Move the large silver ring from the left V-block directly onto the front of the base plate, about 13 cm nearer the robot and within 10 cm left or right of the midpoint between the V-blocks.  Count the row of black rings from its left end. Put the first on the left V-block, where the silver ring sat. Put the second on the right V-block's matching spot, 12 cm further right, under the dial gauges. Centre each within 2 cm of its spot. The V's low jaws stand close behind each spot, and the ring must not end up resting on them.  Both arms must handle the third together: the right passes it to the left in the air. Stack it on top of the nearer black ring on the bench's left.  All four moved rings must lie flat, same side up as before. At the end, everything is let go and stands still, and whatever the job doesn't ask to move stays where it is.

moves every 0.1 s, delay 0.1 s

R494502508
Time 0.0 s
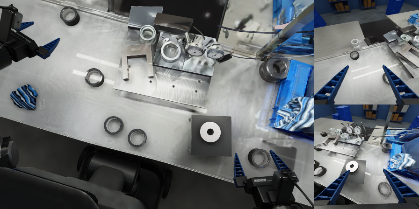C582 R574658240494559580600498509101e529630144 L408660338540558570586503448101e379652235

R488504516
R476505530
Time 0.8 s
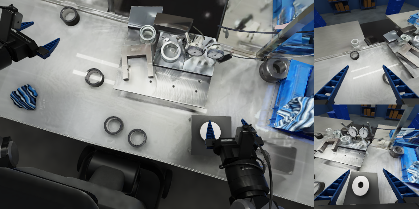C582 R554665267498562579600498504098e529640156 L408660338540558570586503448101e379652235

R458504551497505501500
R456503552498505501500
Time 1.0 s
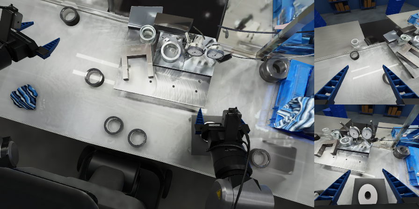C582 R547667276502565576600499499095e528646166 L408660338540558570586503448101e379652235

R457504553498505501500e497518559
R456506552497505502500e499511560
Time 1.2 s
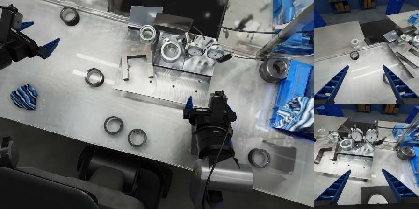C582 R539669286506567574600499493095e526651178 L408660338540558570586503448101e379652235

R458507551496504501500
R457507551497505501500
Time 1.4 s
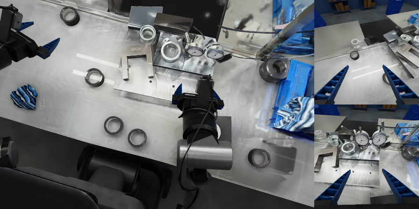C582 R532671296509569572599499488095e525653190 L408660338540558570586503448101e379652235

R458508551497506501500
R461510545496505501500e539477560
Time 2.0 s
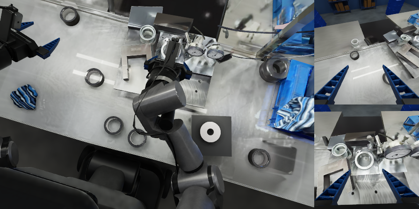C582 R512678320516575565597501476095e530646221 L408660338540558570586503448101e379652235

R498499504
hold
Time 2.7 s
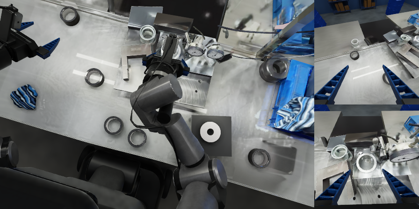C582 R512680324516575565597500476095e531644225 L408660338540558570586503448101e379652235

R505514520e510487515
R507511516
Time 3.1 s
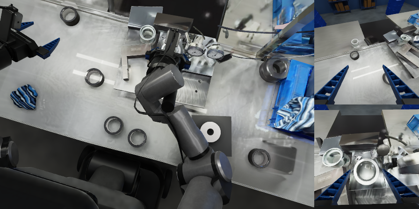C582 R514685331517575565597500475095e532641229 L408660338540558570586503448101e379652235

R499502502500500500460e506494504
R499500500500500500460e507494504
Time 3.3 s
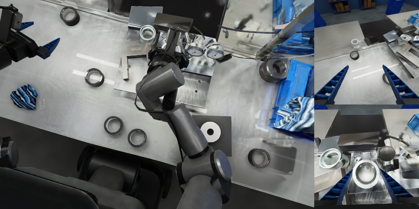C582 R514686332517575565597500475077e533640230 L408660338540558570586503448101e379652235

R500500500500499499460
R499500500500499500460
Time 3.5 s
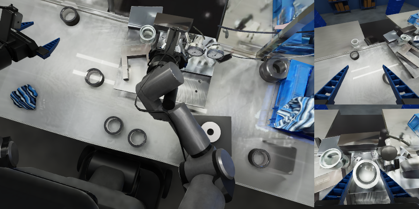C582 R514686332517575565597500475074e534639231 L408660338540558570586503448101e379652235

R499500500500500500460
hold
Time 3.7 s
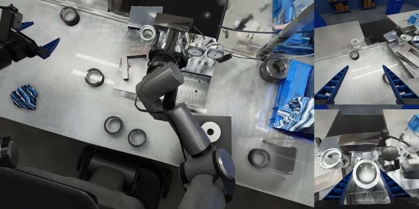C582 R514686332516575565597500476074e534639231 L408660338540558570586503448101e379652235

hold
R499493494
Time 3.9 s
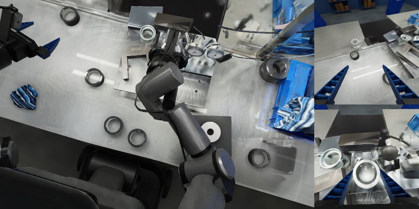C582 R514686332517575565597500475074e534639231 L408660338540558570586503448101e379652235

R498486487500499500490
R500483475501492500490
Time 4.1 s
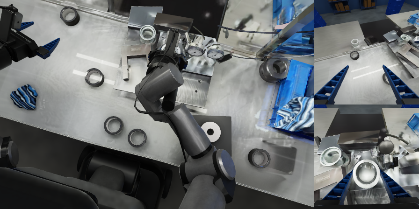C582 R513685329517575564597499475074e535639229 L408660338540558570586503448101e379652235

R503484465501486500490
R508495456501484500490
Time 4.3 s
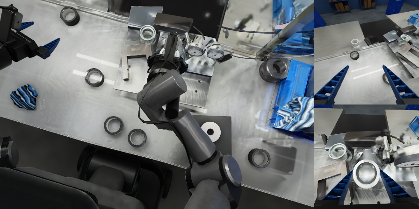C582 R513682323511575565599500484074e540639225 L408660338540558570586503448101e379652235

R508502453501483500490
R509511452500484499490
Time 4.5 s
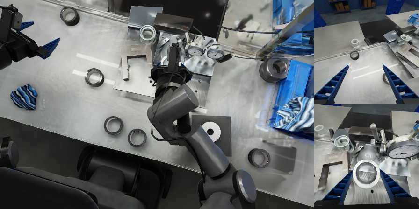C582 R514682314502575566600500497074e548638215 L408660338540558570586503448101e379652235

R508512456501484500490
R505515470500489500490
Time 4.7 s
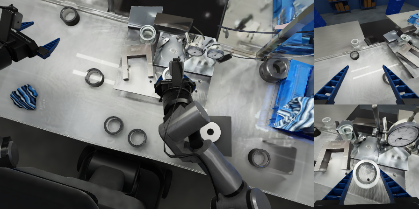C582 R515684304494575566600500509074e555636205 L408660338540558570586503448101e379652235

R506518484500495499490
R501514495
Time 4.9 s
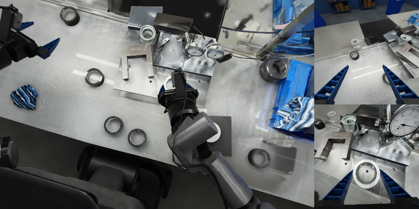C582 R516688299490575565599500516074e558633199 L408660338540558570586503448101e379652235

R501511498
R500503502
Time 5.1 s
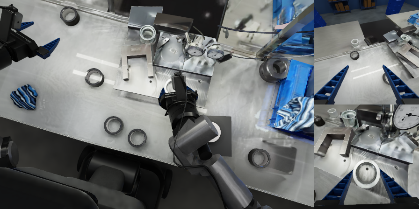C582 R516691298489575565599499517074e558633197 L408660338540558570586503448101e379652235

hold
hold
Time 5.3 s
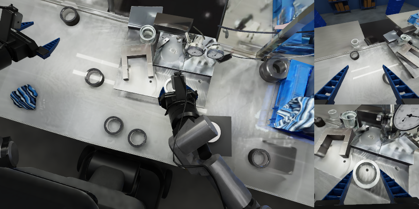C582 R516691298489574566599499517074e558634197 L408660338540558570586503448101e379652235

hold
R500501499500500500521
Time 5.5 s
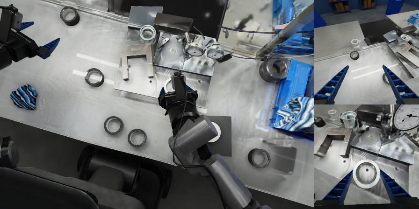C582 R516691298489574566599499517074e558634197 L408660338540558570586503448101e379652235

R500501499500500500521
R500501499500500500516
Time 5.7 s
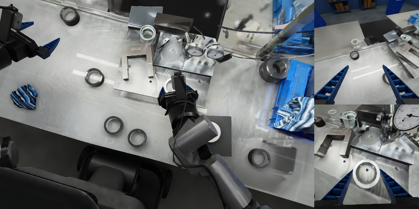C582 R516691298489574566599499517084e558634197 L408660338540558570586503448101e379652235

hold
hold
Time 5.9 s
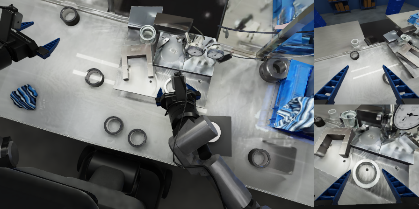C582 R516691298489574566599499517093e558634197 L408660338540558570586503448101e379652235

hold
R500490497
R501480494
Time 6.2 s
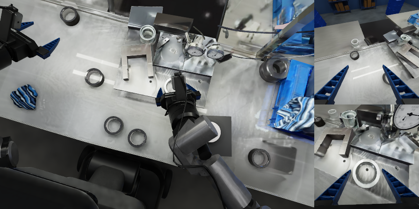C582 R516691298489575566599499517093e559633197 L408660338540558570586503448101e379652235

R488474489500493500500
R475473483500486500500
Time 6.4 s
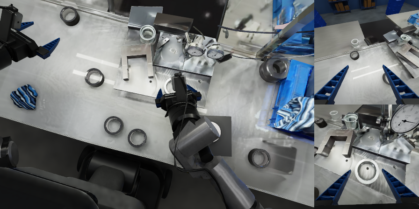C582 R515687296487575565598500519093e560631196 L408660338540558570586503448101e379652235

R462484477501480500500
R454498472501476500500e504495495
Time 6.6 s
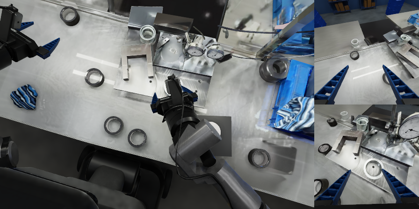C582 R509682292480575563595499531093e563628196 L408660338540558570586503448101e379652235

R450509469499474501500e500500498
R450512469499475501500
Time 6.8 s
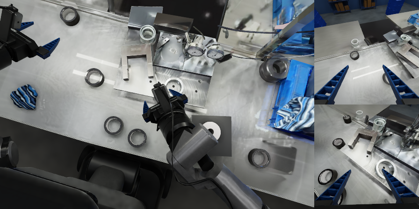C582 R498682285468574559587499549093e564627196 L408660338540558570586503448101e379652235

R452515470500475500500
R451517471500475500500
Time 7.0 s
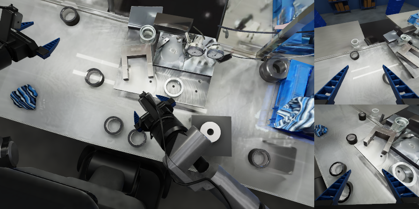C582 R488685279457575551576499565093e563628196 L408660338540558570586503448101e379652235

R452519472500483500500
R452520472500490501500
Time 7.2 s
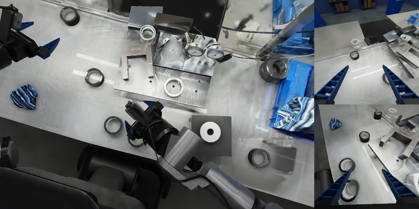C582 R478689273450575544565499576093e562630198 L408660338540558570586503448101e379652235

R455521472499495501500
R461521475e466531483
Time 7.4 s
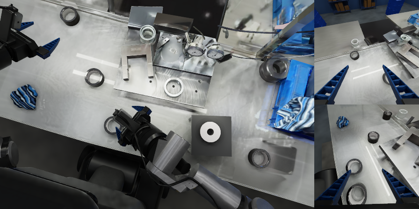C582 R469693267447574541560498580093e557635198 L408660338540558570586503448101e379652235

R471516481e473523483
R480512486
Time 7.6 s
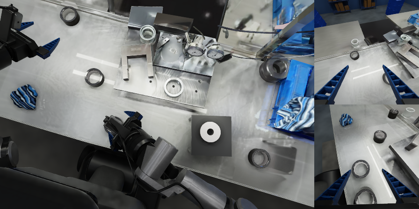C582 R462697263447574541559498581093e551641195 L408660338540558570586503448101e379652235

R492507494
R497502497
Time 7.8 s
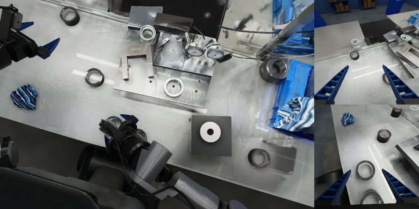C582 R459699261447574540559499580093e548643193 L408660338540558570586503448101e379652235

hold
hold
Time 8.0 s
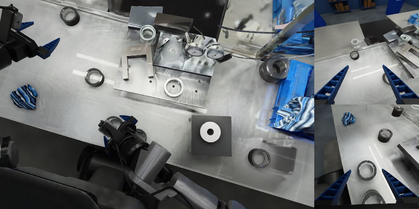C582 R458700260447574540559499580093e547643193 L408660338540558570586503448101e379652235

hold
R499507502
R497514503
R496521502
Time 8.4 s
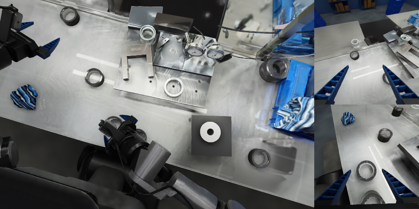C582 R458701261447574540560499580093e547644193 L408660338540558570586503448101e379652235

R495524503
R496521502
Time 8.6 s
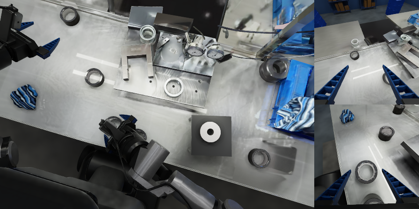C582 R457706262447574540560499580093e545645193 L408660338540558570586503448101e379652235

R497515501
R498507501500500500460
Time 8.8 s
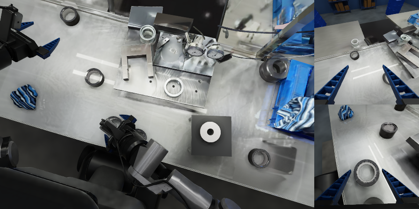C582 R456710262447574540560499580093e544646193 L408660338540558570586503448101e379652235

R499502500500500500460e495503495
R500500500500499500460e496502495
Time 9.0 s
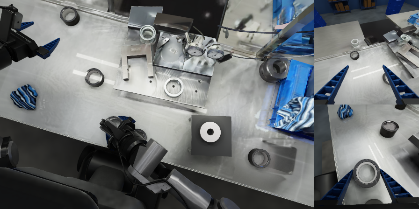C582 R456711262447574540559499581076e543646193 L408660338540558570586503448101e379652235

R500500500499500501460
R500500501500501500460
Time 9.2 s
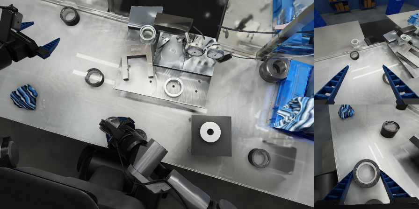C582 R456711262446574540559499581073e542646192 L408660338540558570586503448101e379652235

R501500501500501500460
hold
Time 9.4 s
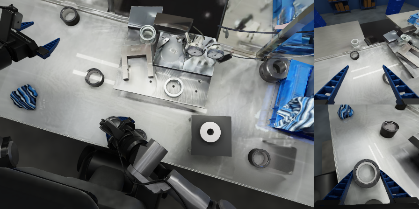C582 R456711262447574540559499580073e542647192 L408660338540558570586503448101e379652235

hold
hold
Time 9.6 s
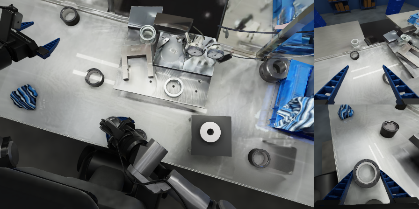C582 R456711262446574540559500580073e542647192 L408660338540558570586503448101e379652235

hold
R501490502
R503480504500501500490
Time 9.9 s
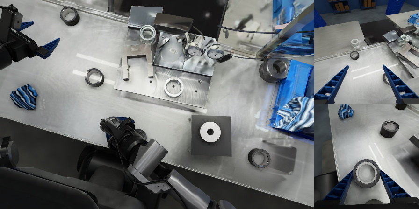C582 R456711262447575539559500580073e542646192 L408660338540558570586503448101e379652235

R510466516501507501490
R517458527502511501490
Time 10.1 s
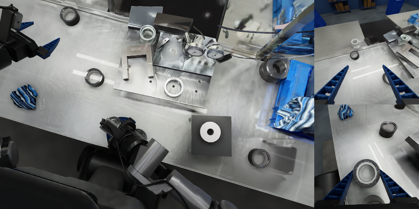C582 R458707262448576540561501579073e543646192 L408660338540558570586503448101e379652235

R523458533502514500490
R525459535502515500490e491505503
